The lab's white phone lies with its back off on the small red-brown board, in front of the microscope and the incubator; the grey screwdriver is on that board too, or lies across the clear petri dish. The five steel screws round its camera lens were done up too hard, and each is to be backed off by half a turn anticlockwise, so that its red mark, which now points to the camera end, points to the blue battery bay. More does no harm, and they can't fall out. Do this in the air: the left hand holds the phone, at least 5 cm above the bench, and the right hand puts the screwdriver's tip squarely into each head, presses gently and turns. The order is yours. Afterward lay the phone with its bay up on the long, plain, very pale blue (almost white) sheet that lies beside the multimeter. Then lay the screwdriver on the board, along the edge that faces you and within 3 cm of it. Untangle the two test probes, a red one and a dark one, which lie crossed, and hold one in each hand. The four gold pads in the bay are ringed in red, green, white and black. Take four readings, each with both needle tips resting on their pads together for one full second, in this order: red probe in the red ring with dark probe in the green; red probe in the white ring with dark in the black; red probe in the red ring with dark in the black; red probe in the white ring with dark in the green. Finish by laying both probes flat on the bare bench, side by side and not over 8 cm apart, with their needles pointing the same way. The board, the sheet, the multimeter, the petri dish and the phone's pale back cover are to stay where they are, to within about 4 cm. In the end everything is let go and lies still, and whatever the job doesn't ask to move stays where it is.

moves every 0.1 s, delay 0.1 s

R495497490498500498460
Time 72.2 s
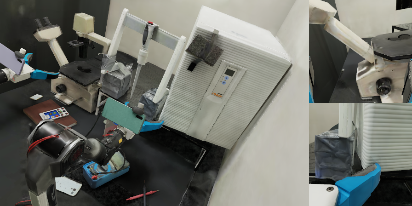C534 R531647441544503590590501456157 L405655501543504590589513457157

R489493481497499497460
R475491468493497492460
R464489459490495489460
R448503465482490484460
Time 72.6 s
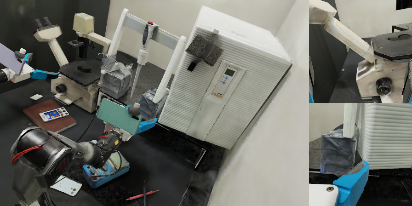C534 R527645434543505590590495458100 L405655501543504590589513457157

R435517474476485481460
R428530480472480478460
R427535479471478476468
R429537477471475474484
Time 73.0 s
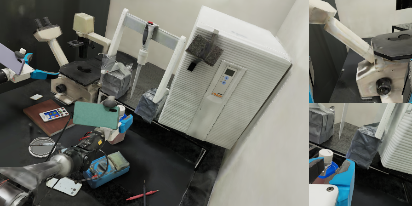C534 R505649425528521594593469479037 L405655501543504590589513457157

R431537475471473473500
R435533475472471472500
R437530476473469471500
R441529476474467470500
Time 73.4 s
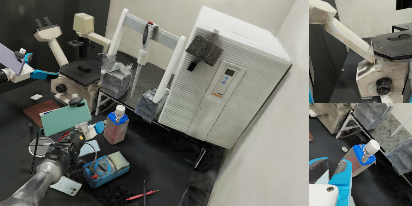C534 R480663418508548588581445523027 L405655501543504590589513457157

R443530475474466470500
R445533475473466470500
R448534474473467469500
R453533475475466466500
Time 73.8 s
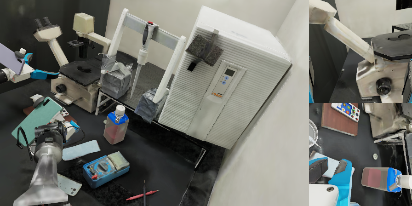C534 R459673410494572569543440567027 L405655501543504590589513457157

R456532475476466464500
R463528478480469466500
R470524480483472468500
R481516486488480476500
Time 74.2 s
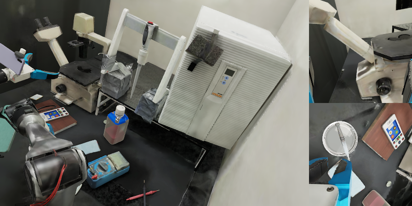C534 R441684401501589545493455589027 L405655501543504590589513457157

R491510492492486482500
R499503497496493489500
R504499500499496494500
R506497502500498496500
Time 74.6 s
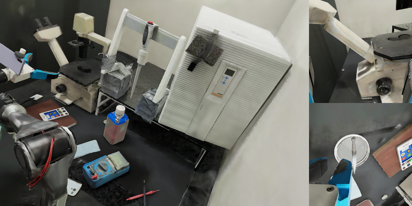C534 R436688398510592537473467590027 L405655501543504590589513457157

R506496503501499497500
R506496503501499497500
R506496503
R504497502
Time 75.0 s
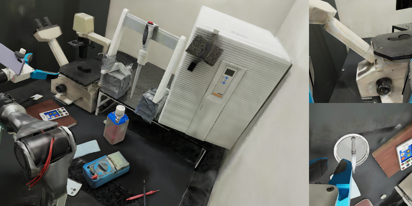C534 R437688399511592538471467590027 L405655501543504590589513457157

R503498501
hold
hold
hold
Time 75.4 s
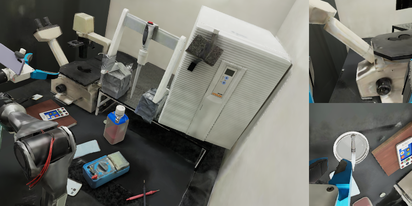C534 R437688399512592538470467590027 L405655501543504590589513457157

hold
R495502506498499501500
R490504511496499501500
R483510519492498502500
R479515523489498503500
R482519519490498503500
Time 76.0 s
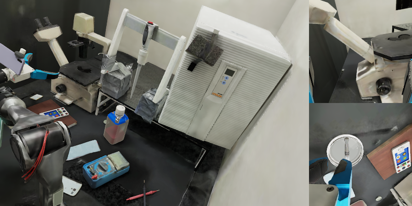C534 R434688404511593534468470590027 L405655501543504590589513457157

R487521514493498503500
R494521507496500502500
R497520504498501502500
R496515505
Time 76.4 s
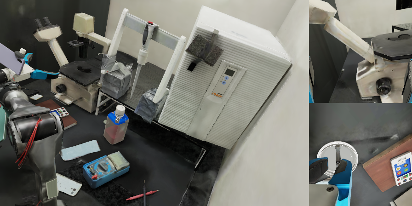C534 R431694409510596527466477591027 L405655501543504590589513457157

R496512503
R498510500
R498508499
R499507498
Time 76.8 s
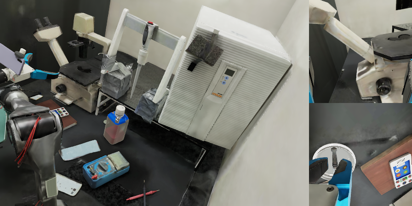C534 R431696410509596528466476591027 L405655501543504590589513457157

R499506498
R499506498
R499506498
R499505499499501501474
R498503499499501501474
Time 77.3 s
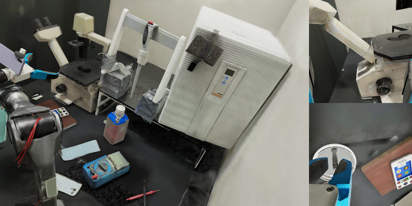C534 R431697410508596528467477591011 L405655501543504590589513457157

R499502499499500501489
R499501499499500500491
R499501500500500500491
R500501500500500500491
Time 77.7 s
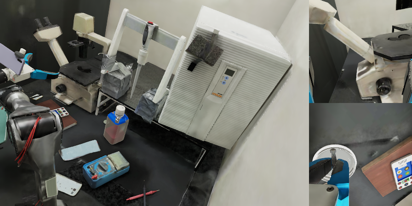C534 R431698410508596527467477591010 L405655501543504590589513457157

hold
hold
R500495500501500501491 L508501490499503498460
R500489500502500502491 L515503481497507496460
R500478500504500504491 L531505462494513492460
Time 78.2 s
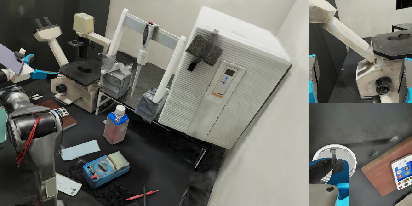C534 R430698410508596527467477591010 L405656500543505590589512456132

R500468500507500505491 L544504446493519488460
R504461503508504508491 L550505436491522487460
R508459503508508511491 L552505432489524487460
R524462506505526519491 L551504431488524487460
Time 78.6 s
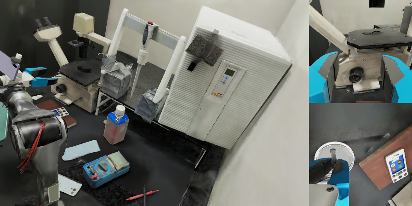C534 R431690409502595532471470591010 L417660484560508580580496440068

R537465507502542527491 L549503430487524487474
R546469508501552533491 L548505429486523489491
R547471508501555534491 L546506428484523490500
R546474507501555534491 L544508428483523491500
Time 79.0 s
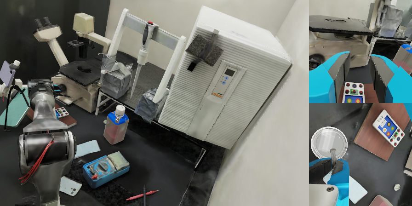C534 R446679412490593537533468589010 L434664460580512558559474424035

R545476507501556535491 L542510427482524492500
R545478506502556535491 L541511426481524494500
R545480506502555535491 L540514425479524496500
R541484505503550532491 L539517425478524498500
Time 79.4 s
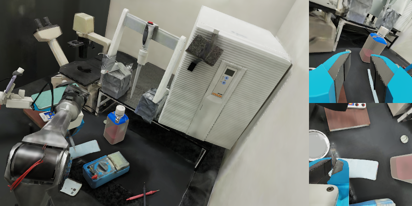C534 R460675413483588544583489554010 L445668440592516537540456420035

R536486505503545528491 L538516426478524500500
R524488504503532521491 L536514429479524501500
R516489504503522515491 L535513431479523502500
R507491503503511508491 L531509450485516501500
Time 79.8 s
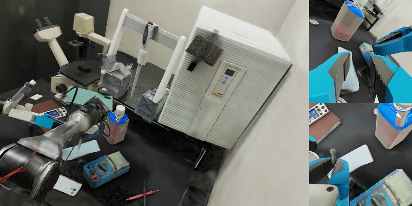C534 R473673413482582554598517506010 L458677414597524504519435427035

R501491502503505503491 L528505468491510500500
R499492502503502501491 L521500485496505499500
R499492502502502501491 L516496494498502498500
R499493502 L510494499
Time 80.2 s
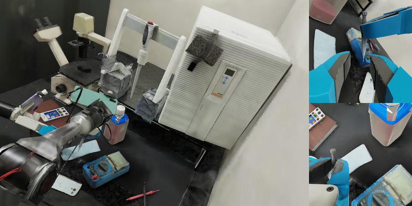C534 R473673414482582555598519503010 L464680406596526493514429431035

R498493502 L506494500
R499493501 L504494500
R499495501 L504494499
R499497501 L504494499
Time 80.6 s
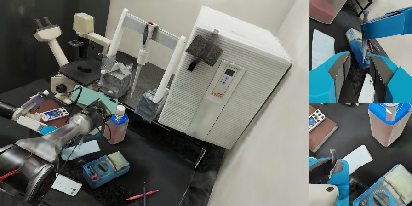C534 R473672414482581556598520502010 L465680406596526494514429431035

R499498501 L504494499
L503495499
L502497499
L501498499
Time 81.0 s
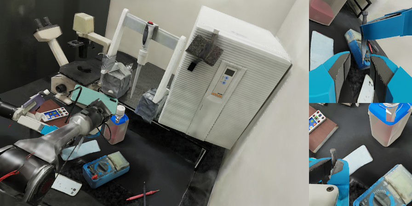C534 R473672414482581556598520501010 L465679406597525494514429431035

hold
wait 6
L505500500
L510500500501500500500
L517501500502500500500
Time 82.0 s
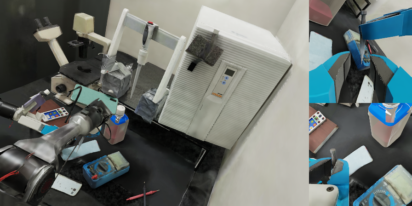C534 R473671414482581556598520501010 L467678405597524493513428431035

L522504501503499500500
L518507502503499501500
L513508503503499501500
L506507504
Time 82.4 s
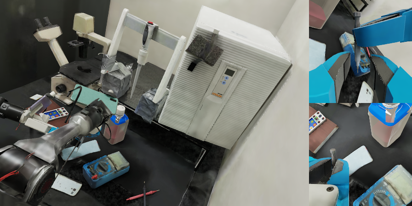C534 R473671414482581556598520501010 L473677405597522493511429430035

L502506504
L500505503
L499505502
L499505502501499502465
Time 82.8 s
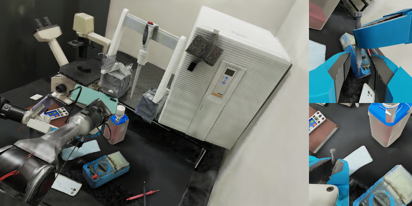C534 R473671414482581556598520501010 L474678405597522493511430429035

L499505502501499502465
L499504502501500502481
L499502500500500501490
L499502500500500501490
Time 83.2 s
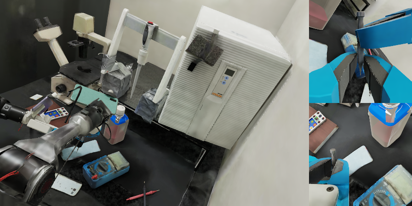C534 R473671414482581556598520501010 L474679405597523494512430429011

L499502500500500501490
L499502500
hold
R500500500500500500517
R501500500500500500517
R500500500500500500512
L500496499
L501494498
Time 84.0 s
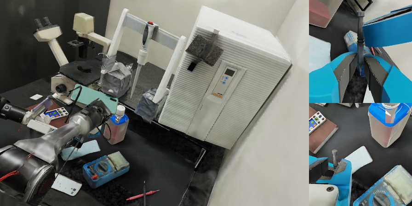C534 R473671414483581557598520501026 L474681406597526495514431429011

L501494498
L501494498
L501495498
L500498501506501499490
R499501499499500500500 L500500503512502499490
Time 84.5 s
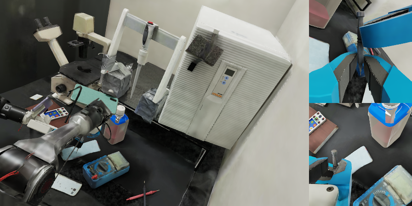C534 R473671414483581557598520501026 L474680406597524494513431429011

R499501499497499500500 L499504510528505500490
R500501499495499500500 L499506516541507501490
R499503498493499501500 L499506523556509501490
R497506495490498501500 L499504529565510502490
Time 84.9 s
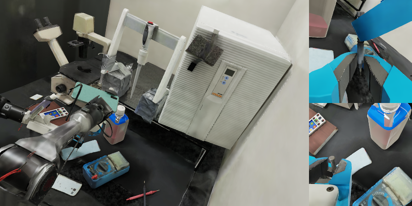C534 R474669415483581556598519501026 L474681408597525495507456411011

R497507493490498501500 L500502531565509502490
R497507492490498501500 L500499530561509502490
R497507492492499501500 L500497524546506502490
R497507493493499501500 L500497519533504502490
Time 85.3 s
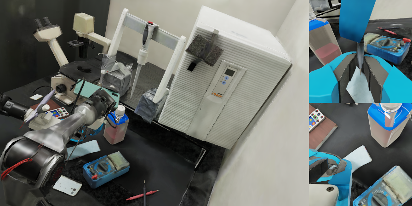C534 R474669416482585550598520501026 L474681415596527499493521403011

R498507493495499501500 L499498513519501502490
R498507494496499501500 L499499510510500501490
R498506494496499501500 L499500508505499501490
R497506494497499500500 L500500507503499501490
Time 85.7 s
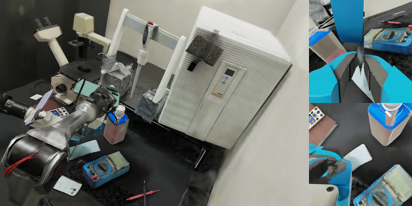C534 R474670415482586548598520501026 L474680417596527501490540409011

R498505495 L500501507503499501490
R499503497 L500501507503499501490
R500503497 L500500505
R500502498 L500500504
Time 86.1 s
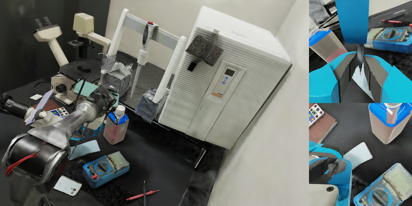C534 R473671414482587546598520501026 L474680418596528502490541409011

R499502498 L500500503
R499502498 L500499502
R500502498
hold
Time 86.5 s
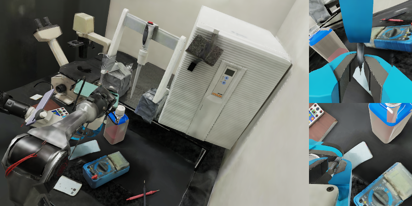C534 R473671414482587546598520501026 L474680419596528502490542410011

hold
hold
hold
R500499501500500500474
R500499501500500500475
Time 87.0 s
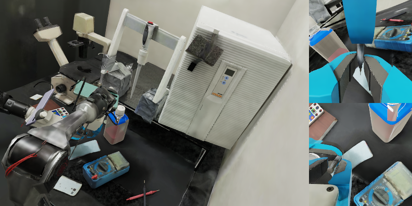C534 R473671414482587545598520501012 L474680419596528502490542410011

R500499501500500500489
R500499501500500501491
R500499501500500500491 L500500500500500500524
R499499501500499500491 L500500500500500500524
L500501500500500500517
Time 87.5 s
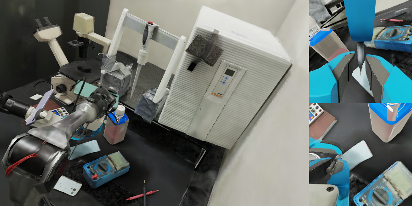C534 R473671414482587545598520501011 L474680419596528502490542410024

R501499502
R501498502
R500498502
R499498502
R499498502
R500499501
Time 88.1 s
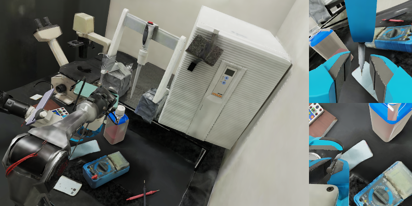C534 R473671414481587545598520501011 L474680419596528503490543410033

L494500499
L488498499
L478495500495497500500
L472492501490495500500
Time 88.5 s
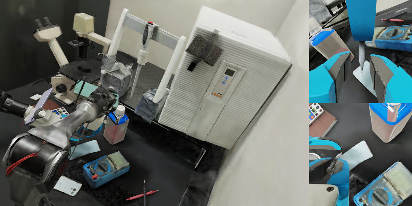C534 R473671414482587545598520502011 L472679420596528503491543410033

R499492498504493495491 L471489508471485499500
R498484495508486490491 L473488516456477499500
R498471489515473479491 L474491522445470497500
R496463484519463471491 L474495527440467495500
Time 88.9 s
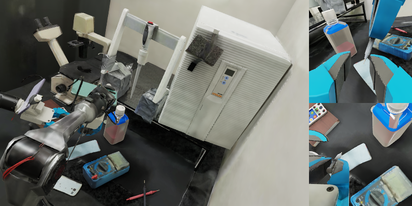C534 R473668413483586548598513512011 L464673423595528512508514401033

R496463481521456464491 L474500526438466492540
R498466481520455461491 L475503523438466490540
R499475481517459462491 L475505522438465487537
R499482483514463465491 L476506522439465485518
